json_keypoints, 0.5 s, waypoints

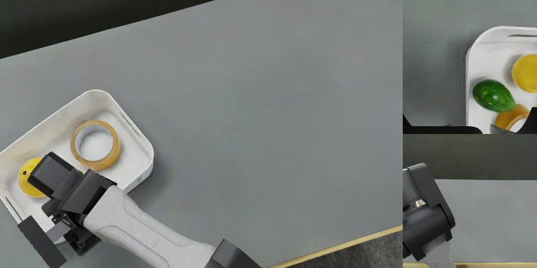R 354 86 84, 20 19 -96, 98 3 21, 56. Camera 83 68 1040, 26 -21 -94, -62 -78 0
{"arm": {"points": [329.3, 63.2, 199.0, 316.9, 84.9, 75.7, 390.7, 87.5, 91.9]}}

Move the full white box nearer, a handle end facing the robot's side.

{"arm": {"points": [332.1, 61.6, 180.6, 314.5, 82.6, 57.9, 388.7, 84.7, 70.7]}}
